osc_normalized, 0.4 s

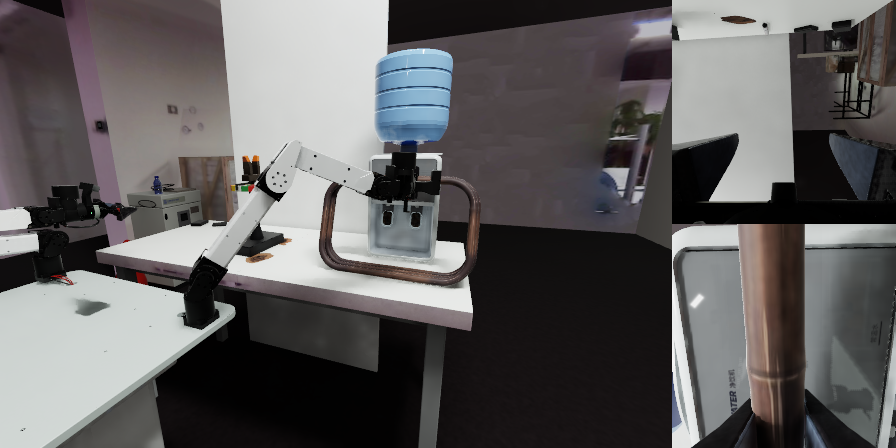R 505 -680 292, 100 1 0, 0 1 -100, 20. L 248 298 188, 100 -4 -6, 5 100 5, 88. Camera -436 -820 377, 90 37 -23, 38 -92 -1

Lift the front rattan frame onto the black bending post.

[-0.092, 0.024, 0.059, 0.012, 0.007, 0.011, 1.00, 0.000, 0.000, 0.000, 0.000, 0.000, 0.000, -0.94]
